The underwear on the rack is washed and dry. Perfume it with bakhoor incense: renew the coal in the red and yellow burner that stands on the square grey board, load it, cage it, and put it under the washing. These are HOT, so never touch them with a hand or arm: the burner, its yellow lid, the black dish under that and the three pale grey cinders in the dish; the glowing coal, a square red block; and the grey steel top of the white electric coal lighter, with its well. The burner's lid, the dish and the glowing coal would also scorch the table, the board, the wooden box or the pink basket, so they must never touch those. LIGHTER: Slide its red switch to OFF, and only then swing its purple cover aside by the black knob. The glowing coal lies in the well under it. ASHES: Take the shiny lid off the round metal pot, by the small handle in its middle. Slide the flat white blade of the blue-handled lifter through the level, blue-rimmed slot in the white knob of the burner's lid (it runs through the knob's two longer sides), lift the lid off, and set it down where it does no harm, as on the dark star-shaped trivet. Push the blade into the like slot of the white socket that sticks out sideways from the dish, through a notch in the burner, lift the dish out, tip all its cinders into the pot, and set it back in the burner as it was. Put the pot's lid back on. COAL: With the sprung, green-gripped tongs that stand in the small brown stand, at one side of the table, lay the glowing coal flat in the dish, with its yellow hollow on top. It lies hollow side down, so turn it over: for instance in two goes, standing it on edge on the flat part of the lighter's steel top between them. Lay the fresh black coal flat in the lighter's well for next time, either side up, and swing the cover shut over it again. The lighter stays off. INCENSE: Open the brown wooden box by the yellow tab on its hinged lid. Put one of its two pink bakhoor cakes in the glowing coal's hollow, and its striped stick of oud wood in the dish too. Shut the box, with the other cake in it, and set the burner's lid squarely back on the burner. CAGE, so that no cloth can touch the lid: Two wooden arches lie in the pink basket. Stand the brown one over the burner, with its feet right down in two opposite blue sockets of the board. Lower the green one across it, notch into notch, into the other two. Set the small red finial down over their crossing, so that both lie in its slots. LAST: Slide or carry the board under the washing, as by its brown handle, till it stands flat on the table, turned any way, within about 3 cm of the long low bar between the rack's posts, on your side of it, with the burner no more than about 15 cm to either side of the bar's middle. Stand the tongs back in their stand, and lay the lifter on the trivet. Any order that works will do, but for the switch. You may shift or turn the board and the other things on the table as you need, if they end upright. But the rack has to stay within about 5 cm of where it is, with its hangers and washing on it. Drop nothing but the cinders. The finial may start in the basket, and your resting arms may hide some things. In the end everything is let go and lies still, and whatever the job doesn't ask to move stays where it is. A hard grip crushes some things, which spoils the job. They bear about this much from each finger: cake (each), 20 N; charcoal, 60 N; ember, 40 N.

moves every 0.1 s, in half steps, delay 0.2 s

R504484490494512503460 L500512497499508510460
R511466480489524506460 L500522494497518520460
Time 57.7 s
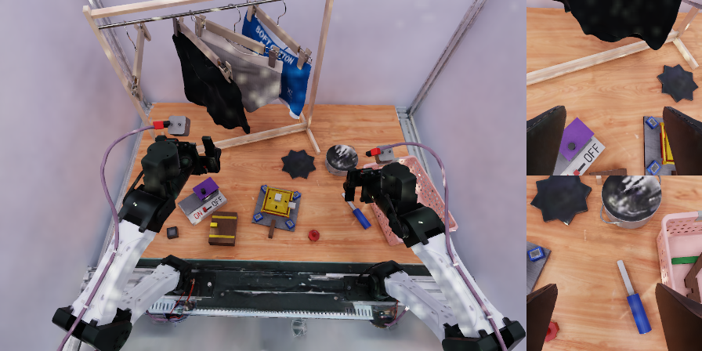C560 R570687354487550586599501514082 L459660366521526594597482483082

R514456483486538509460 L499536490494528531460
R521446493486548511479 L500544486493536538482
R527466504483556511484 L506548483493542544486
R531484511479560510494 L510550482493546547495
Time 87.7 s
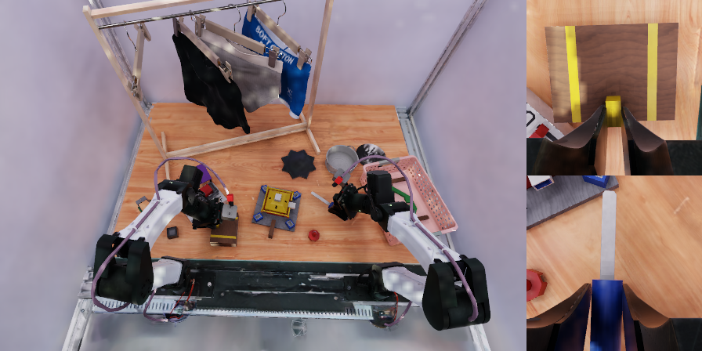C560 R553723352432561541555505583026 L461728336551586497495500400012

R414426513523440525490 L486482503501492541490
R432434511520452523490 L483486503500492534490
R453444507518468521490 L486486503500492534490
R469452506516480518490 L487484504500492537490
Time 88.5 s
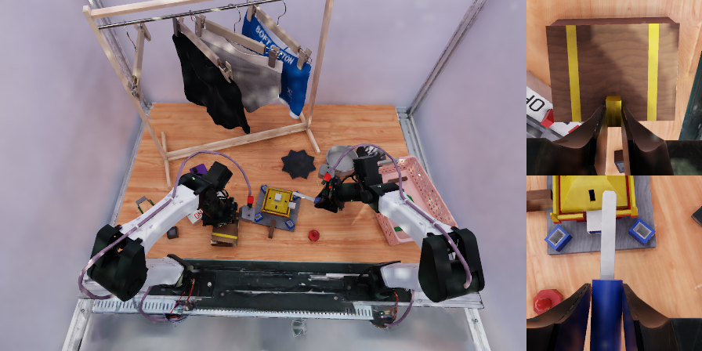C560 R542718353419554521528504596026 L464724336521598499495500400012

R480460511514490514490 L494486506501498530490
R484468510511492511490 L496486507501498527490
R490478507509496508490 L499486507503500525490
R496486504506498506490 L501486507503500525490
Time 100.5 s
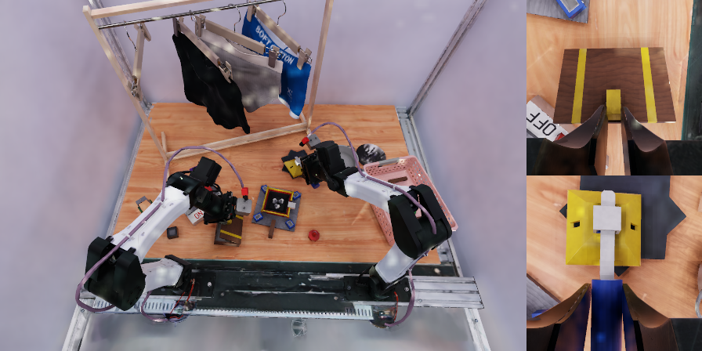C560 R538727386466567566589501545026 L473717336547588498495500400012

R517498508508506500490 L487494501503490551490
R517502506506506500490 L486494503503490551490
R517502503504506499490 L486496503503490551490
R511496503 L483496503504490552490
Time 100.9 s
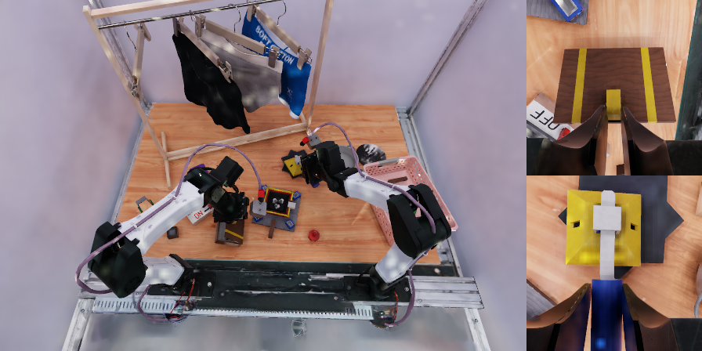C560 R539727387467565568590500543026 L477717335531595499495500400012

R504492504 L482496501504492552490
R500490503 L479494501506492554490
R500492500 L479496501504492555490
R499494499 L476494501504492555490
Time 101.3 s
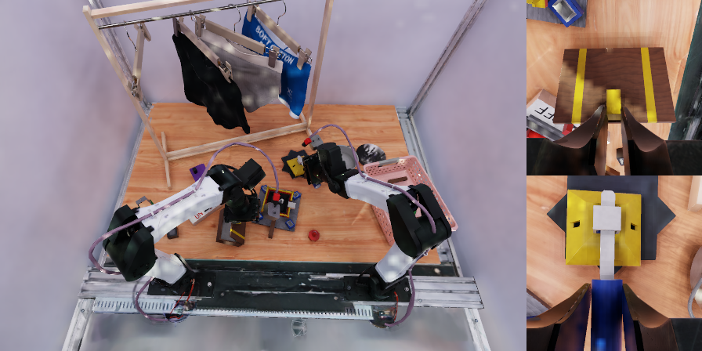C560 R540727387468565569591499542026 L481717335517599499495500400012

R500494497 L475494500504494555490
R499494499 L472494500504494555490
R499494499 L470494499504494558490
L469492500504494558490
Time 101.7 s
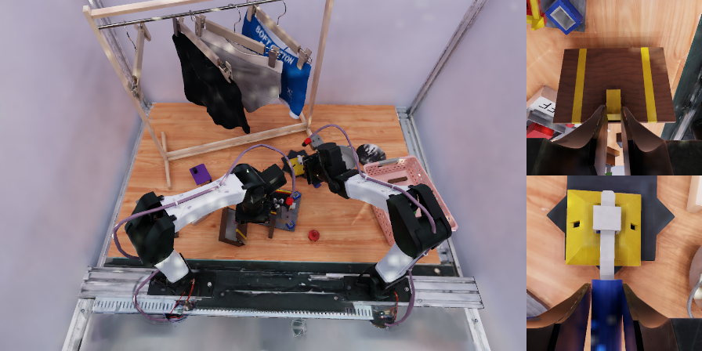C560 R540727387468564570591499542026 L486718335498600500495500400012

L467492499503496557490
L463488500504496552490
L460484500503496548490
L455476503503498540490
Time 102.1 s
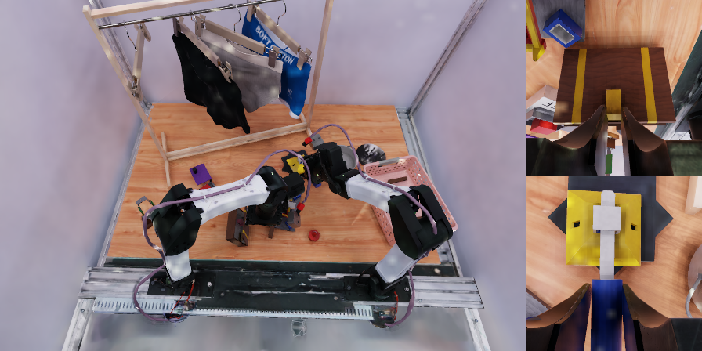C560 R540726388468564570591499542026 L489721335482598501495500400012

L459472504504498535490
L465472504503500534490
L472472506504502535490
L476474507504502535490
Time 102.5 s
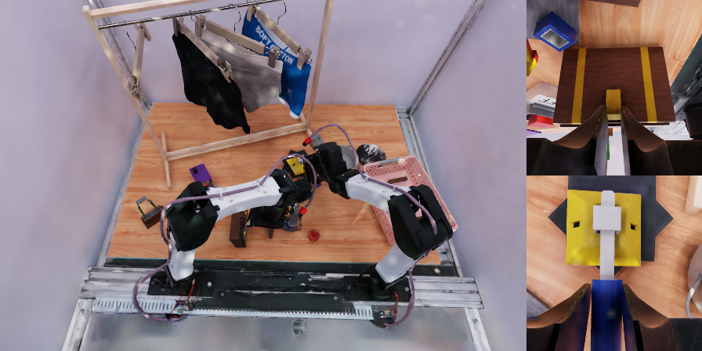C560 R540726388468564570591499542026 L489722334474597500496499400012

L473472507506502528490
L470468507506502523490
L467466507504502518490
L466464509503502517490
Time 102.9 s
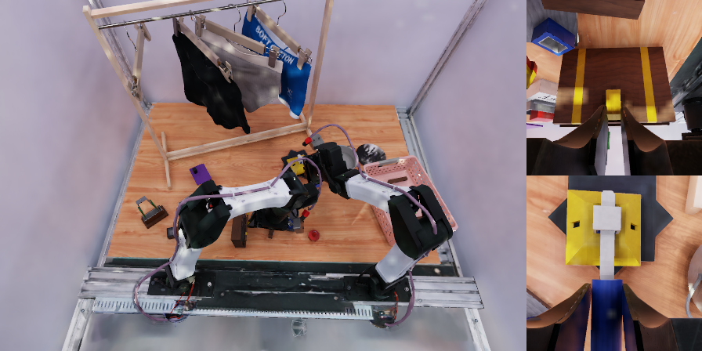C560 R540726388468564570591499542026 L490723334467594500496499400012

L466464509503502517490
L467464507503502517490
L467466507503502517490
L469472506503502517490
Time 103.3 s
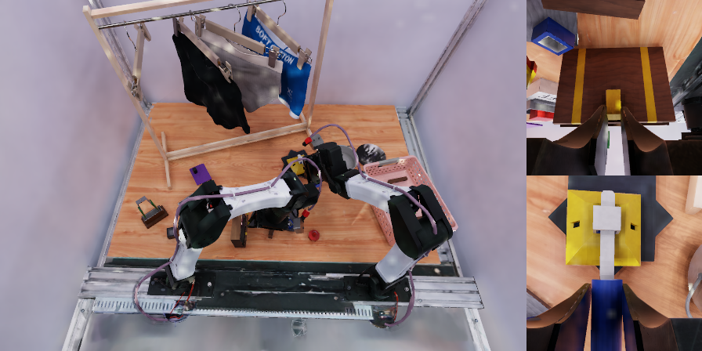C560 R540726387468564570591499542026 L490722334466594501496499400012

L472480506503502514490
L479488504501500510490
L489496503
hold
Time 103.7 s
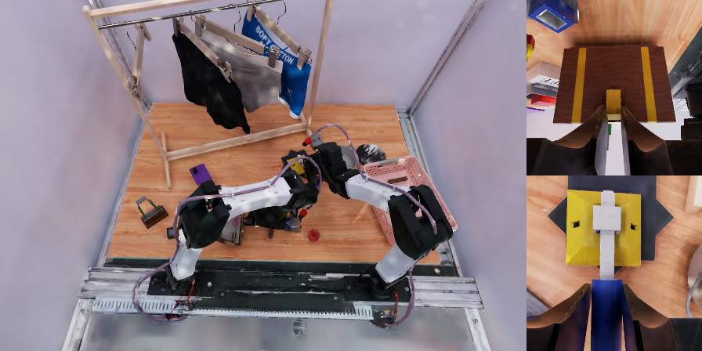C560 R540727387468564570591499542026 L485718335458591503494500400012

L511512500500498492490
L514514500500498492490
L514512500500498492490
L514512500500498492490
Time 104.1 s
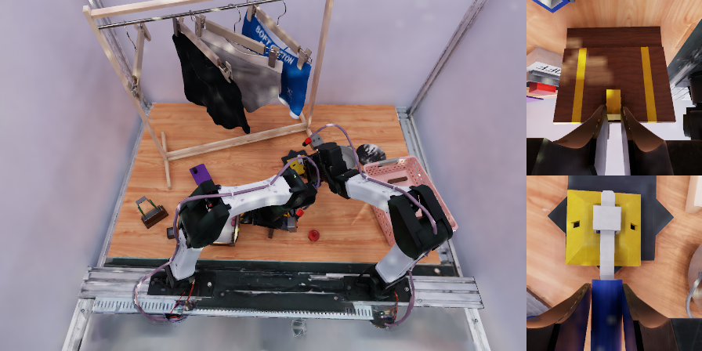C560 R540727387468564570591499542026 L484717335456590503494500400012

L514512500500498492490
L513512501500498492490
L511510500499498493490
L511510500500500494490
R501498504504500496490 L504504499500500497490
R504498507508502491490 L499500499500500500490
R504498507511502489490 L497500500500500500517
R504500507514504486490 L497500500500500500517
R500502503514500486490 L497500500500500500516
R500504500514500486490 L487488496499500507500
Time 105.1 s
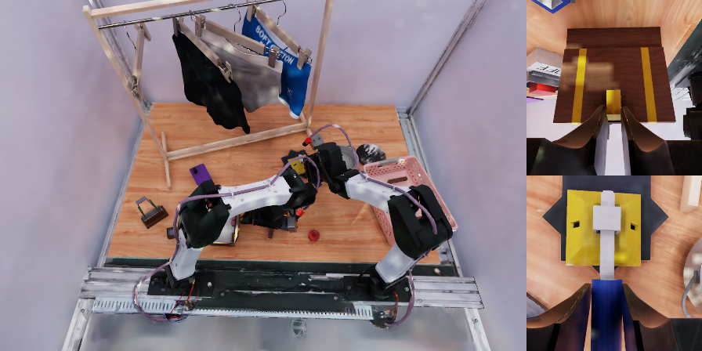C560 R541727388472564572591495540026 L486719336460592503495501400027

R501502504513500490490 L482484493496500510500
R503498506510500493490 L480484494497500511500
R501502510510500496490 L487466493496500499500
R500508511508500497490 L496450493496502482500
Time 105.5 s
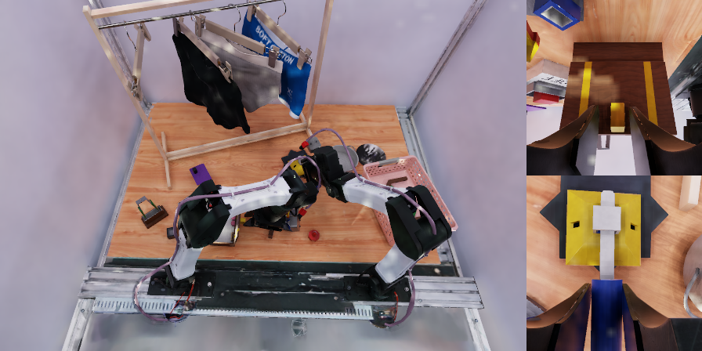C560 R541728387474563573591491540026 L486719336460592503495501400028

R500514508508500497490 L500432489499498467540
R500522506504498496490 L500416486503494458540
R501528504504498496490 L479420473508482466533
R500532503503498494490 L456434462511472477506
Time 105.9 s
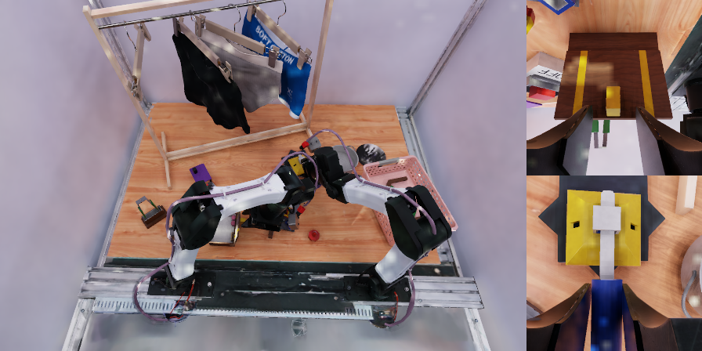C560 R541727388474561575591491540026 L485710334473596503499503400068

R500532503 L456460465507474490500
R501530501500500494490 L448472465510468496500
R500522503 L446476469513462496500
R500520503 L436476470516454493500
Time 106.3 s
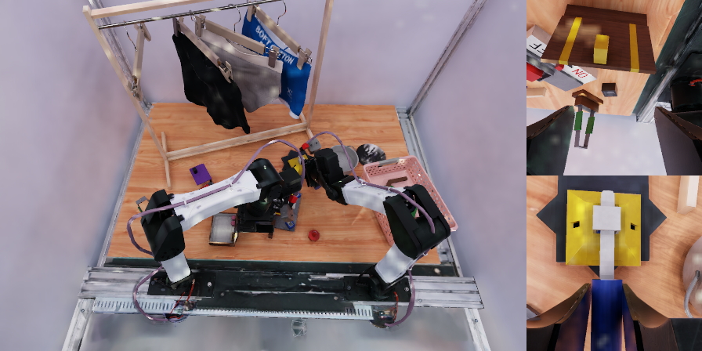C560 R541729387474561575591490540026 L480703330480598506509508401072

R500520503 L431470473520450491500
R500520503 L431470479521448490500
R500518500 L431476482523448491500
R501512499 L432482486523448494500
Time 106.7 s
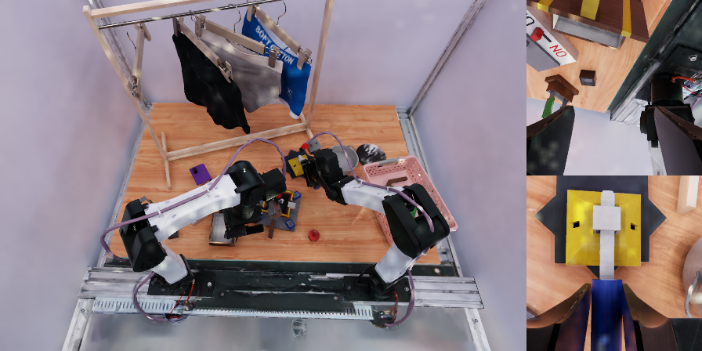C560 R541730388474561575591490539026 L470699325484598508532513406072

R501506499 L432486492524448496500
R503506497 L434488496524448496500
R503506497 L434490499524448496500
R503506497 L436492502525450494500
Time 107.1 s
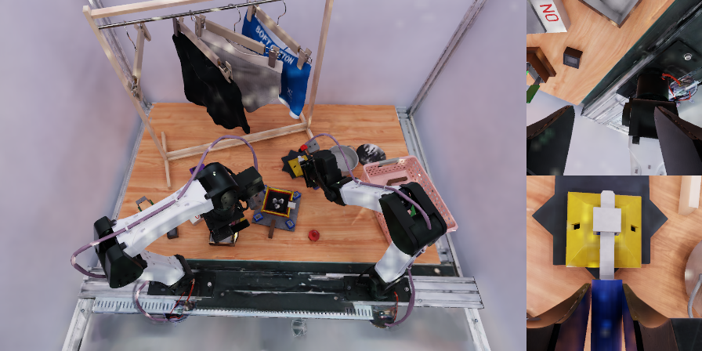C560 R541731388475560576591488539026 L460696322486598514555519419072

R501506496 L438494503525450494500
R501506496 L439496507524452496500
R503504497 L438498511524452496500
R501504496 L439502516524452496500
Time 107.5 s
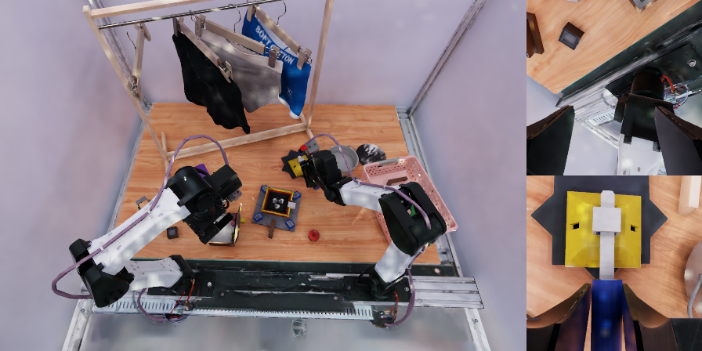C560 R541731388475560576591488539026 L448695321487597521577523441072

R501504496 L441506517524452496500
R501504496 L443508523524454496500
R503504497 L448508530527456496500
R503504497 L451510538528456494500
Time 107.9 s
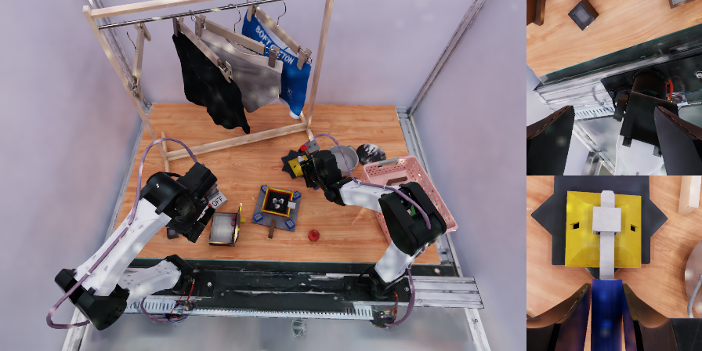C560 R541731388475560576591488539026 L438696320483596524591524466072

R501502499 L451512544531460494500
R501502499 L451514550531460494500
L452514554531464494500
L455516559531466494500
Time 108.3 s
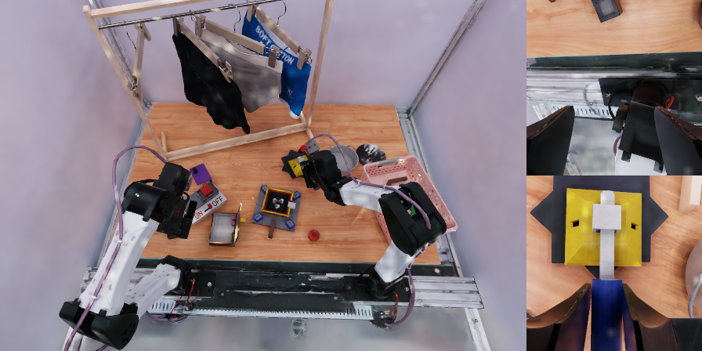C560 R541732388475561575591488540026 L429698321478593529597524496072

L453518564531466494500
L453520567533466493500
L451522572533466493500
L449522576534466494500
